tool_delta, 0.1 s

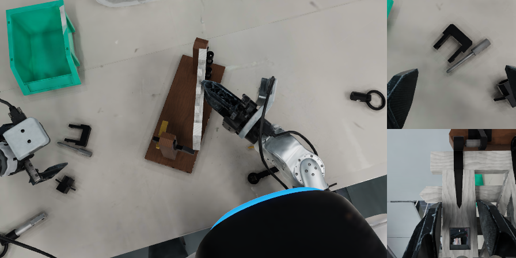R 25 558 240, -74 0 67, 0 100 0, 34. L -270 605 143, 40 82 41, 55 15 -82, 81. Camera 675, 0 96 28, 100 0 0

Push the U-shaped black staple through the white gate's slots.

R501502499499500500466 L500500500500500500501
